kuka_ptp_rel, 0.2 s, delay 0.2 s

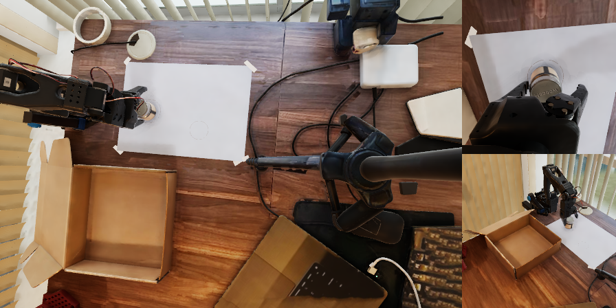R joints 5 -17 41 66 93, 148 -6 27, 0 2 -100, 7 100 2, 61. Camera 446 -102 609, -16 4 -99, 98 10 -15

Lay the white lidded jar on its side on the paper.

PTP_REL {A1 0.27, A2 9.78, A3 -9.73, A4 7.44, A5 0.03}
GRIP(61.5)
